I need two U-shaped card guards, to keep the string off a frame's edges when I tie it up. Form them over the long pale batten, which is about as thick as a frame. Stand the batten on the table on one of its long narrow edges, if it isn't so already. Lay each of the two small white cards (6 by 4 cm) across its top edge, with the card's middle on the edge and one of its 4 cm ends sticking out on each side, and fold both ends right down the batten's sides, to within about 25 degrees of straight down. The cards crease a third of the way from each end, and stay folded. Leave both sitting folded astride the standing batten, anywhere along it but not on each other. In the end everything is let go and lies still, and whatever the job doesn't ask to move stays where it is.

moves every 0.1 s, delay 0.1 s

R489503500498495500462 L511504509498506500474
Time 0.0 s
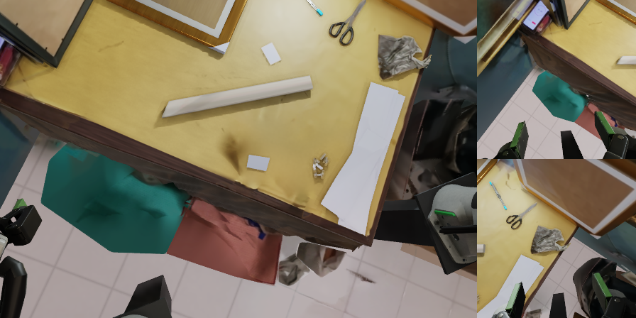C578 R690653341484587547594499533087e728613195 L439656251485588546593497535088e506612117

R479505500496489501462 L521508518497512499474
R472508501495488501464 L528511524496513498477
R474507502495489501474 L525510523497511499487
R475509500496490500483 L524510522497511499500
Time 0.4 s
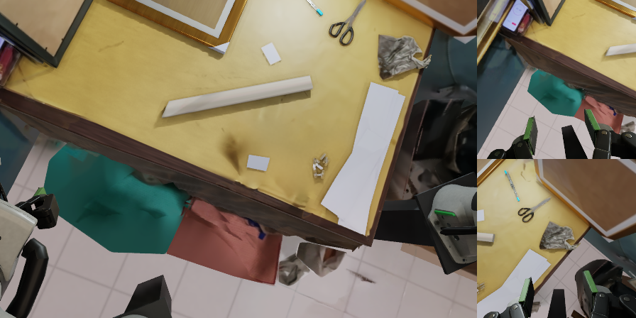C578 R681656341478589540589502546062e731609200 L448660258493590543598498521064e499607119

R484505501497493501492 L516506515498507500500
R484506501497493501500 L516506516498507500500
R480509501496491500500 L520508518498509500500
R473512501495489500500 L527513523497511499500
